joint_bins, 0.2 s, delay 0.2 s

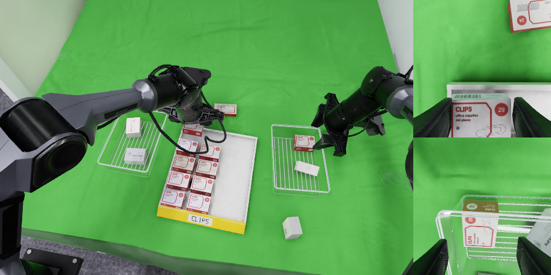R joints -1 124 -90 15 59 74, 432 -269 69, 6 24 -97, -99 -8 -8, 58. L joints -32 126 -93 12 45 -39, 433 59 74, 32 -3 -95, -6 -100 1, 50. Camera 12 -38 689, 51 8 -85, 15 -99 0

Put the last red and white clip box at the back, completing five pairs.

140 121 138 107 114 134 145 128 128 132 129 122 126 102
